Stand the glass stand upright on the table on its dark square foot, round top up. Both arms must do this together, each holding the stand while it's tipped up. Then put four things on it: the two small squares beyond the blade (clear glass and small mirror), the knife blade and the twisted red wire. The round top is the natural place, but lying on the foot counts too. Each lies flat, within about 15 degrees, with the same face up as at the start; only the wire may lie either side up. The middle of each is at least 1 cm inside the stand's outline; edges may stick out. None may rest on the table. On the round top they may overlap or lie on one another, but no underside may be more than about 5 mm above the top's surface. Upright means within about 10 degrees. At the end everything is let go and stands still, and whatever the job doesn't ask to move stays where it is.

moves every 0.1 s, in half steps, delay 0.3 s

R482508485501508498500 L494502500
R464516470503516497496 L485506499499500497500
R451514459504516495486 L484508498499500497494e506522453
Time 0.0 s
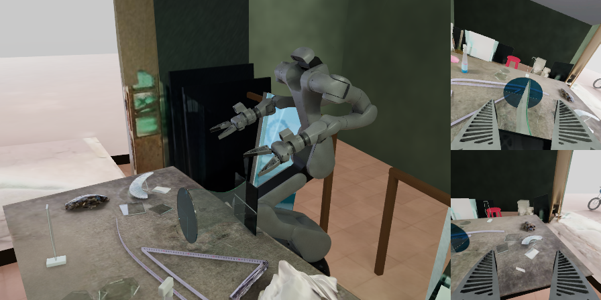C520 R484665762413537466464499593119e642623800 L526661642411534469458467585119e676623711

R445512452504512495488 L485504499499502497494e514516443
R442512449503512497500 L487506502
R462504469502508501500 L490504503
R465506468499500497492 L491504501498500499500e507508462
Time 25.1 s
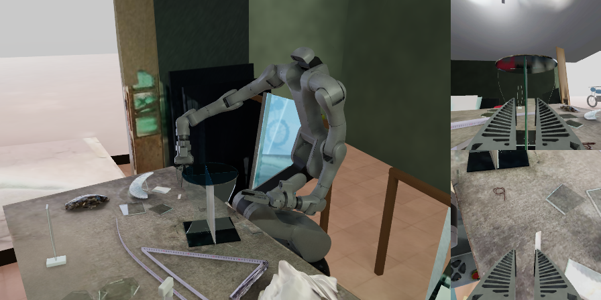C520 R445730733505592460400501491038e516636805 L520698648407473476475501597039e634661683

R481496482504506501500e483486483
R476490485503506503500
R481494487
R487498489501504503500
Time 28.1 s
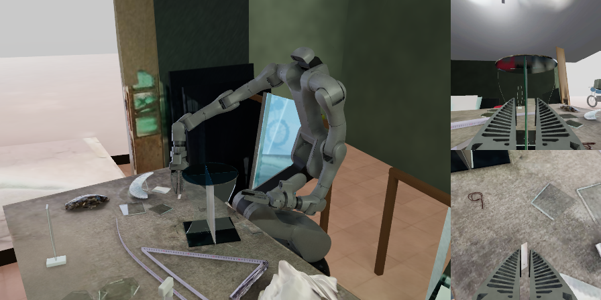C520 R438735724500594466400500500017e511634792 L520698648407473476475501597039e634661683

R504510501
R504508501
R504508501
R504508501
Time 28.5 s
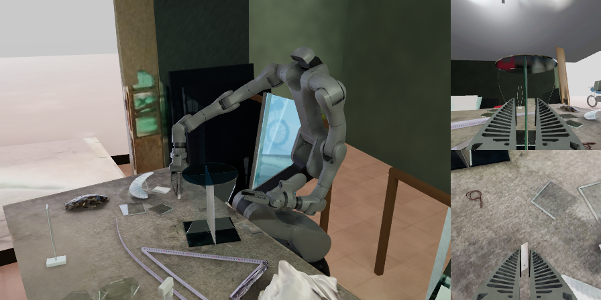C520 R438737724500594466400500500017e511635791 L520698648407473476475501597039e634661683

R504508501
R504506501
R504506501
R504506501
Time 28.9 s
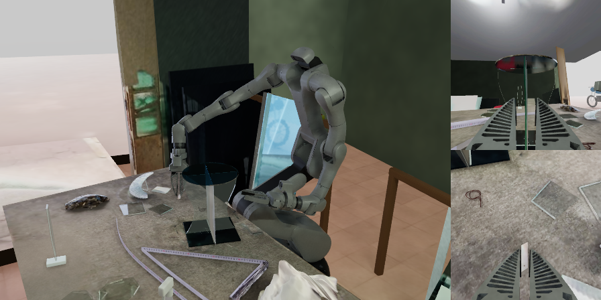C520 R438737724500594465400500500017e511635791 L520698648407473476475501597039e634661683

R503504499
hold
hold
hold
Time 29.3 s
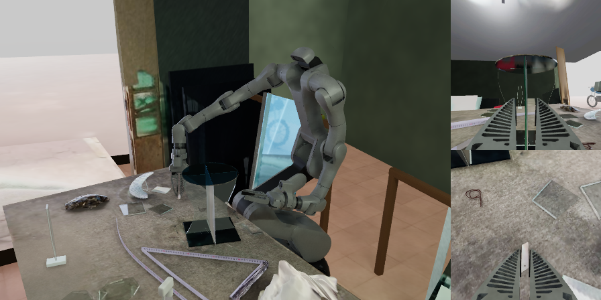C520 R439738724500594466400500499017e511635790 L520698648407473476475501597039e634661683

hold
R500500500500502500495
R500500500500502500495
R500500500501500498495
R499498502500500500495
R497498501500500500495
R499500502500500500495
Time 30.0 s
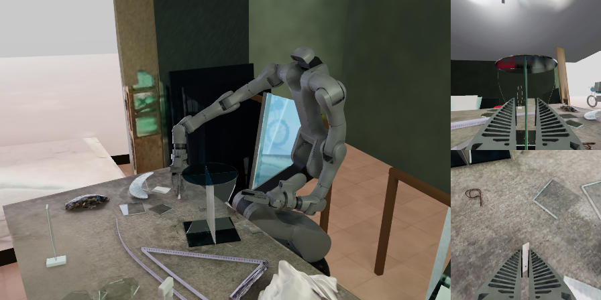C520 R439739724500594466400500499011e511635790 L520698648407473476475501597039e634661683

R500500500500500500495
R501498498500500500495
R500494500500500500509
R499490502
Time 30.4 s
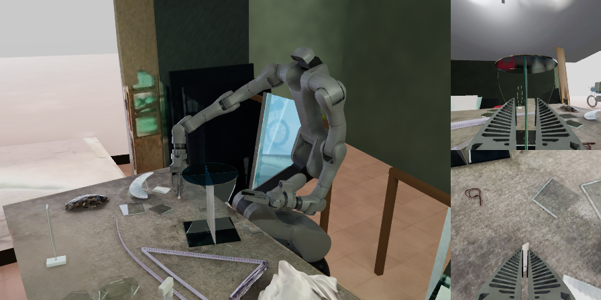C520 R439739724500594466400500499008e511635790 L520698648407473476475501597039e634661683

R500478500
R500468500
R498460499
R498456499
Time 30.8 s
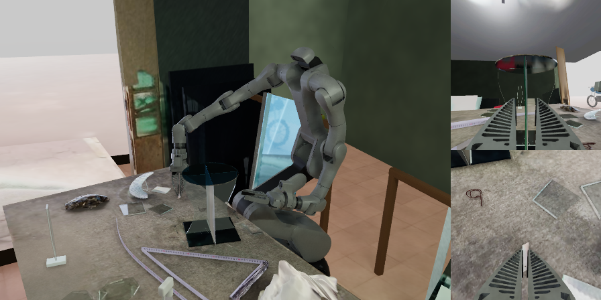C520 R439737725500594466400500499008e511635791 L520698648407473476475501597039e634661683

R497470497
R497486497
R501494496
R501496496
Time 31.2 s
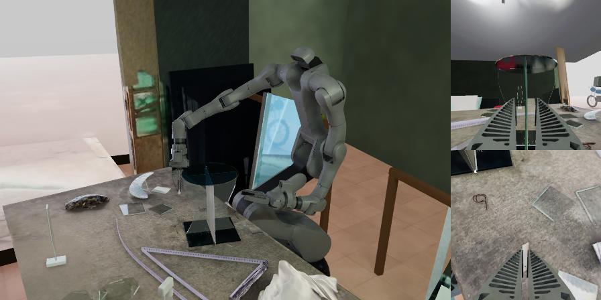C520 R439731725500594467400500499008e510633794 L520698648407473476475501597039e634661683

R501496496
R501496496
hold
hold
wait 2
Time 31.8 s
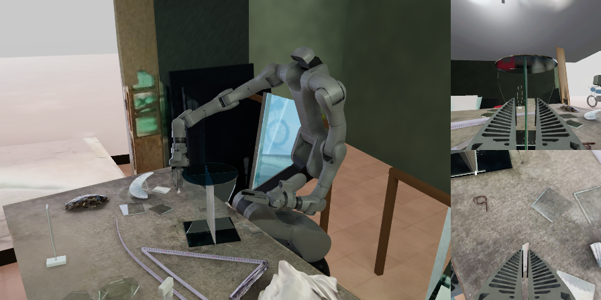C520 R439730724500594466400500499008e510632795 L520698648407473476475501597039e634661683

R503476497
R505452493
R511422481496502499500
R520404469495504496500
R527402461497506497500
R529404455497506497500
R536408449496504499500
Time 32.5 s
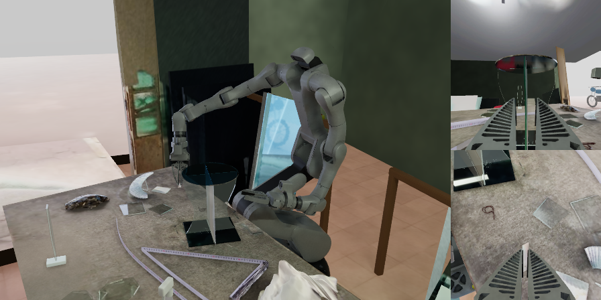C520 R441718721501594465400501500008e508630797 L520698648407473476475501597039e634661683

R535408445496506499500e479464494
R541412440499506497500e476462485
R531412443499506502500
R538416435499506502500
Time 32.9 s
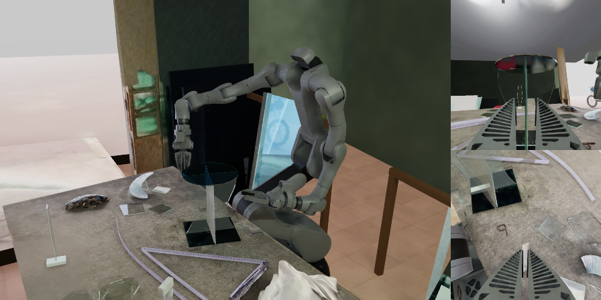C520 R448699711502592462400504504008e505625798 L520698648407473476475501597039e634661683

R544418433500508500500
R547420430500508500500
R535408432501510504500e452366474
R537396422502514507500e458358457
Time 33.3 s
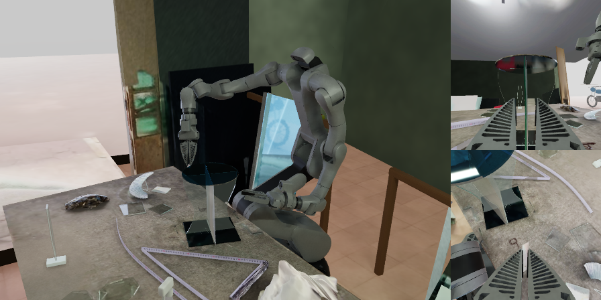C520 R457683700502592461401506509008e501618793 L520698648407473476475501597039e634661683

R545388410504516508500e467360439
R547396413505516508500e477378430
R546404415505516508500e485396424
R545414418505514508500e493408425
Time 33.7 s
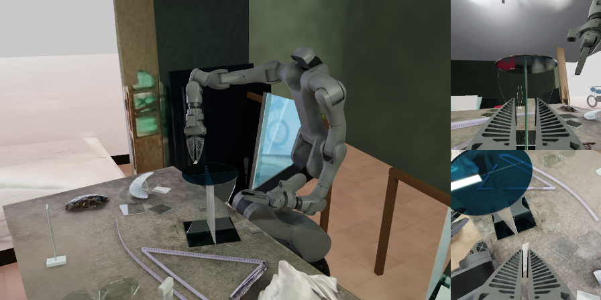C520 R466674689502592461401508513008e495603788 L520698648407473476475501597039e634661683

R525440443504510508500e499430451
R519458447502508507500e502442458
R523472442502508507500
R529474438502508507500
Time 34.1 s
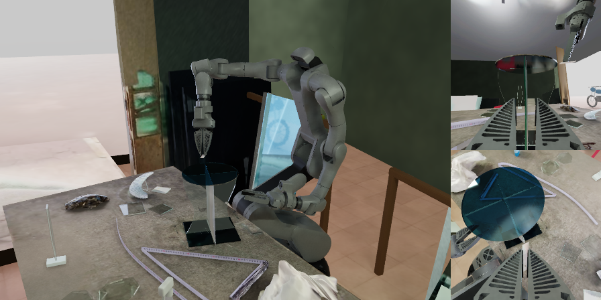C520 R475661677498593463402506520008e493589778 L520698648407473476475501597039e634661683

R533492438502508505500
R529506443502508505500e514464450
R526512452502506505500e513468458
R511500464500504506500
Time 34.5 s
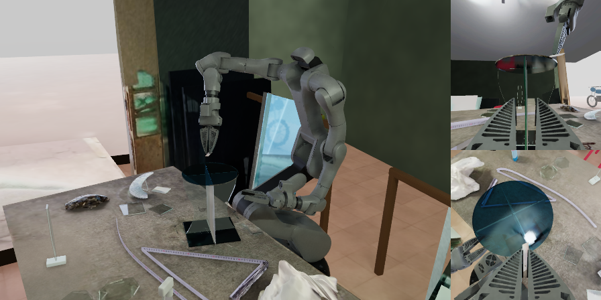C520 R482656666494594465403503526008e494580769 L520698648407473476475501597039e634661683

R506512477
R505524487
R504528489
R503526492e504498489
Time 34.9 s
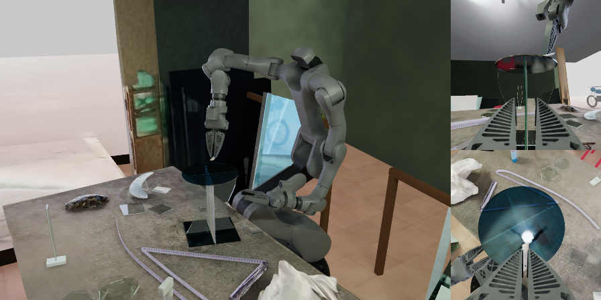C520 R487658658491594467404501529008e496576762 L520698648407473476475501597039e634661683

R498520495e503494491
R495504492
R495508496
R492512499
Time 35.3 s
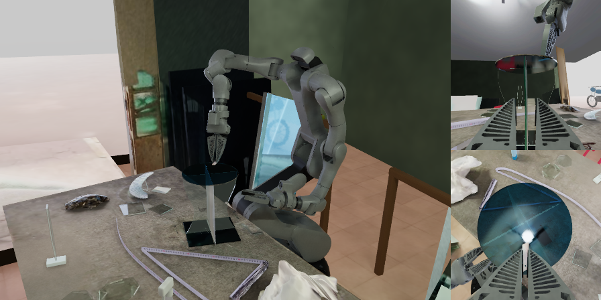C520 R489663656491594467405501530008e496577761 L520698648407473476475501597039e634661683

R492516499
R494516500
R496514501
R496514501
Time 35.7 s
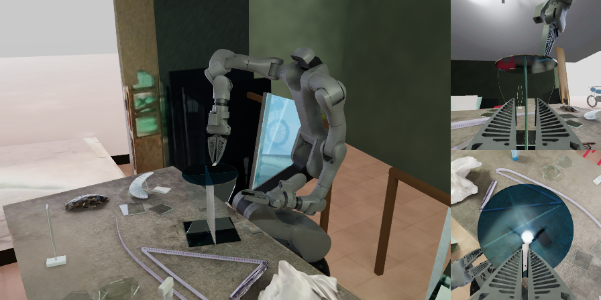C520 R489663656491594467404501530008e496576760 L520698648407473476475501597039e634661683

R493512502
R493508502e501494496
R494506500e501494496
R492500497
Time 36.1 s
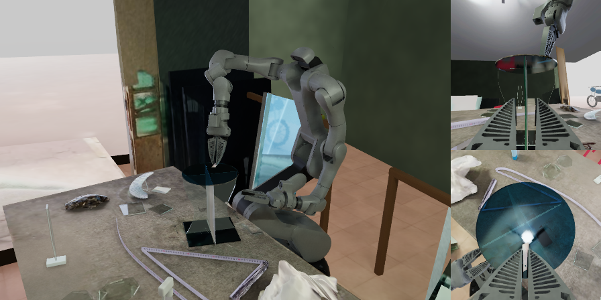C520 R489665656491594467404501529008e496577760 L520698648407473476475501597039e634661683

R494500498
R494500498
R494502498
R496502501
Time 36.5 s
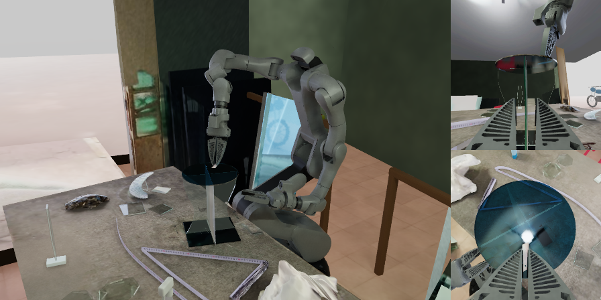C520 R489666656491594467404501530008e496577760 L520698648407473476475501597039e634661683

hold
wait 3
R500500500502500501518
R500500500502500501518
R500500500500500500511
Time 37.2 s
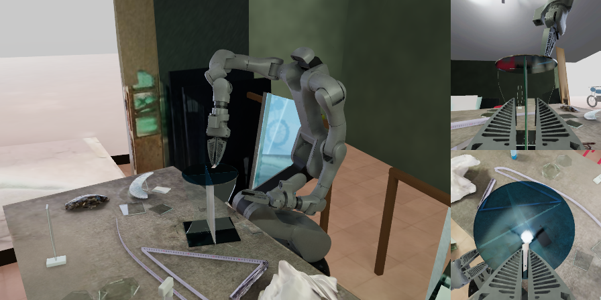C520 R488666656490594467404500530008e496577760 L520698648407473476475501597039e634661683

hold
hold
hold
hold
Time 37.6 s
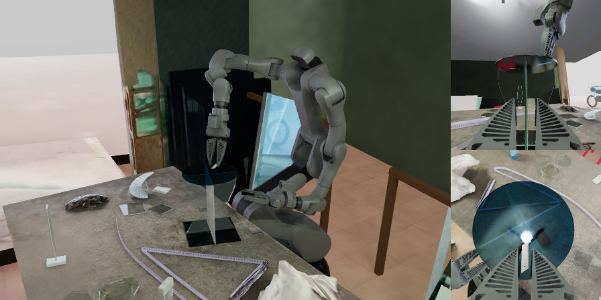C520 R488666656490594467405500530025e496577760 L520698648407473476475501597039e634661683

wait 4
R502486501
R503474499
R497456509
R488446521
R476452542496496501500
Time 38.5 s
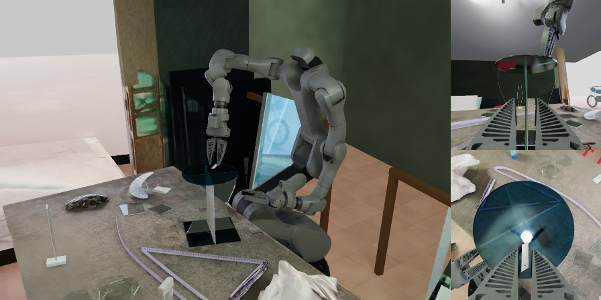C520 R488665656490594467405500530025e496576761 L520698648407473476475501597039e634661683

R471464557491492501500
R465472568491492501500
R480484544494496500500
R479500546496496501509
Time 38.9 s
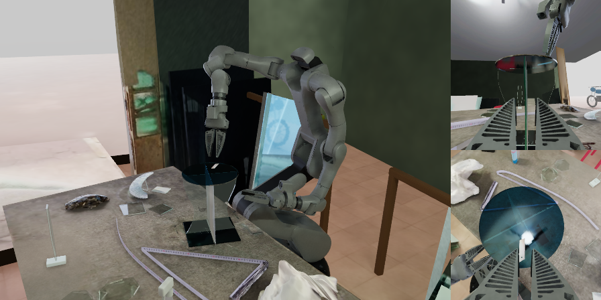C520 R486656661491593465404501527025e495572766 L520698648407473476475501597039e634661683

R476508555496492501509e497506567
R468514569496490501506e498508580
R477504545497494501500
R481516540498496499507
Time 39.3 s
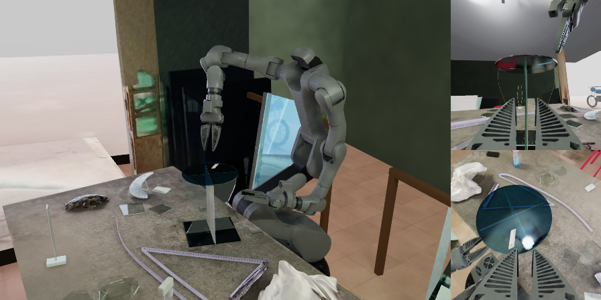C520 R481654671492591460403501523030e493573780 L520698648407473476475501597039e634661683

R478536547497490501507
R475546557497490501500
R489530536e505508538
R491536524500494500507e504506523
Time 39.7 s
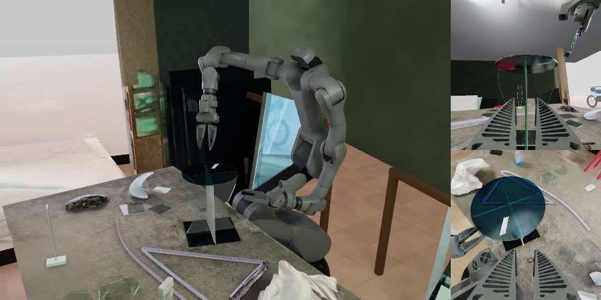C520 R476657681493591458401500517037e493575791 L520698648407473476475501597039e634661683

R484544520499488502507
R485562529502486501504
R497544520500492500500
R501544509502492501508
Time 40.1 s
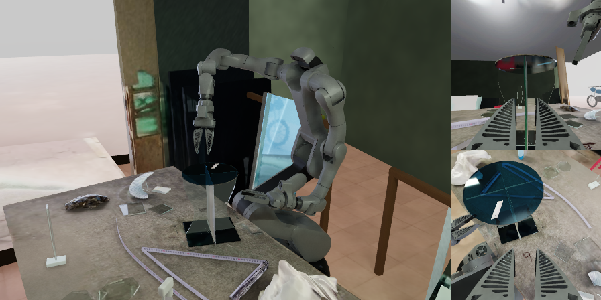C520 R472665688495590458401500511043e494579799 L520698648407473476475501597039e634661683

R498562506504488501508
R498574506504486499500
R501548503502492501500
R503548497504492501505
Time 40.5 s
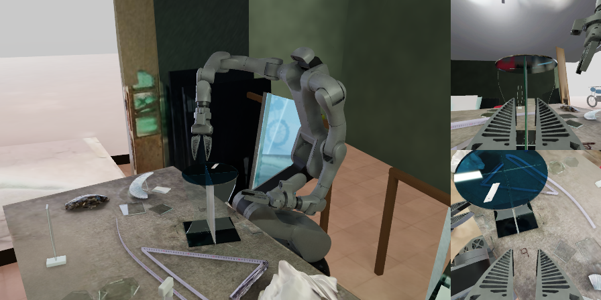C520 R471676692497591459400498503050e494584801 L520698648407473476475501597039e634661683

R502562494508486503505
R505574493508484501500
R505548493504490499500e500534477
R507550492506488500500e500536470
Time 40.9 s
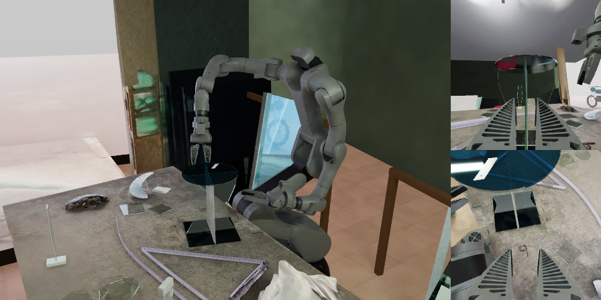C520 R470687693499592462400497496055e494588799 L520698648407473476475501597039e634661683

R508568495511486500500
R512578490513484500500
R509548488508488501500
R509548488508486501500
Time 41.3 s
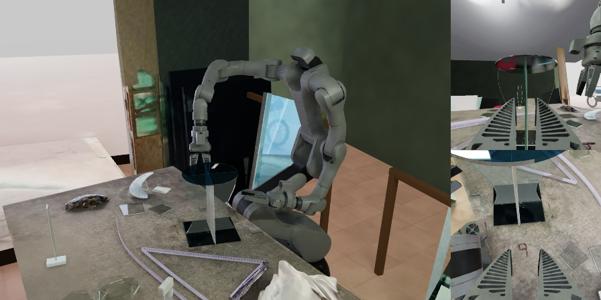C520 R470699692501594467401497487056e494594792 L520698648407473476475501597039e634661683

R504562489513482500500
R509568486513482500500
R509546486508488501500e511532457
R507540492504492499500
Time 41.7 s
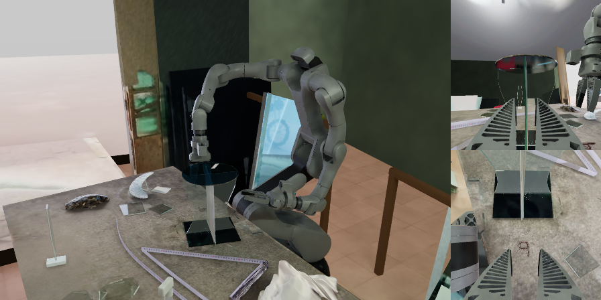C520 R471711690504597474403498478056e494598783 L520698648407473476475501597039e634661683

R508540496504496499500
R505538498504496499500
R505530498503496499500
R503524497503496499500
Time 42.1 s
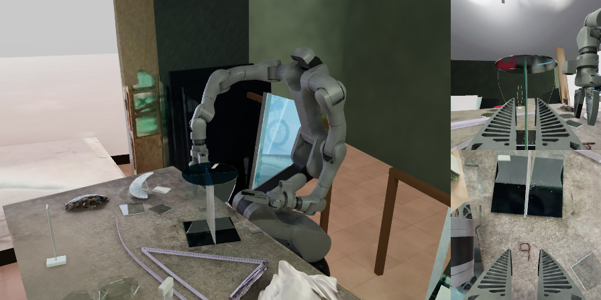C520 R471720688505598480404499470056e496604775 L520698648407473476475501597039e634661683

R503520499
R503516497
R503514499502496501500
R502514501
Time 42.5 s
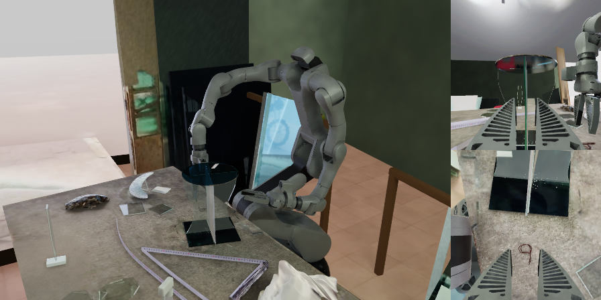C520 R472726688506598482405500469056e497607771 L520698648407473476475501597039e634661683

R503512499
R502512501
R500510500
R499506502
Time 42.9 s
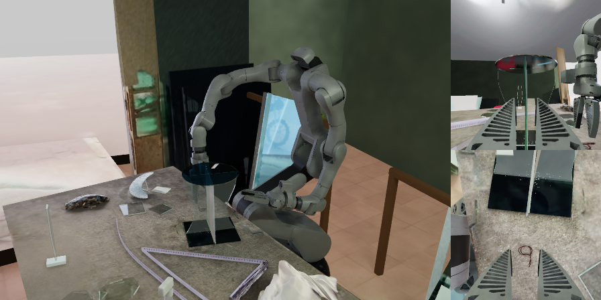C520 R472728687506598483405500467056e498609769 L520698648407473476475501597039e634661683

hold
hold
hold
R499514502502498501500
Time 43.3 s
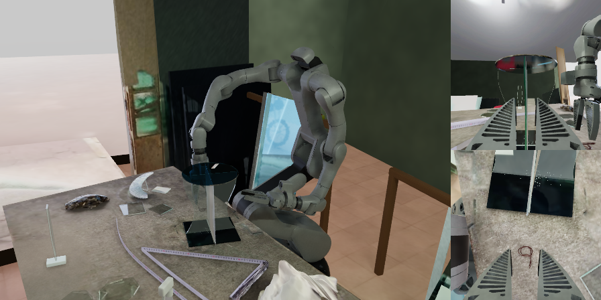C520 R472730687506598483406500467056e499610769 L520698648407473476475501597039e634661683

R501526503
R504532499500496500500
R502534501
R502524501
R503516499
R503510499
